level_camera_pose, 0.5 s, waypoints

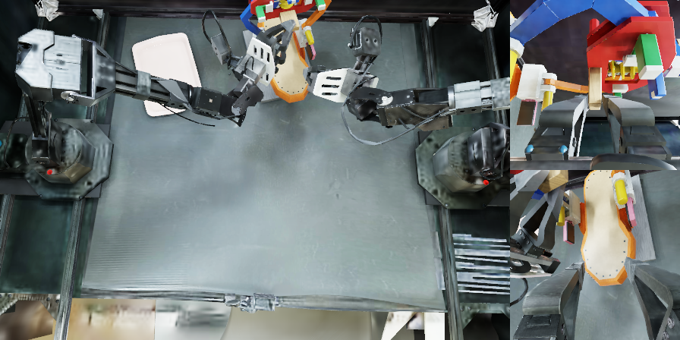R 137 762 439, -43 58 69, 88 45 17, 40. L 80 721 522, 52 -2 85, -2 -100 -1, 14. Camera 937, 1 96 28, 100 -1 0
R534691360457558569588545517040 L520680380552498585498400499014

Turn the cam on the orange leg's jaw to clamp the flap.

R536694361441564548574567502040 L520680380552498585498400499000
